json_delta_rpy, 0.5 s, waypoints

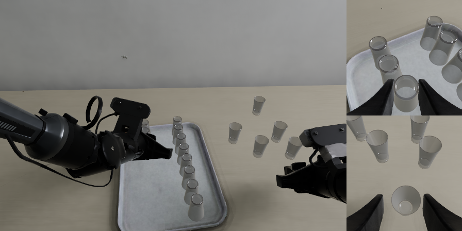R 314 -279 64, 73 6 -68, 8 -100 -1, 43. L 410 50 60, 75 -24 -62, -33 -94 -3, 25. Camera 6 -21 462, 78 1 -63, 0 -100 -2

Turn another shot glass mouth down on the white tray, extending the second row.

{"right": {"position": {"x": 9.5, "y": -1.3, "z": -13.7}, "rotation": {"roll": -0.3, "pitch": -1.6, "yaw": -0.5}, "grip": 0.31}, "left": {"position": {"x": 0.0, "y": 3.6, "z": -9.8}, "rotation": {"roll": -0.2, "pitch": -0.5, "yaw": 0.3}, "grip": 0.21}}
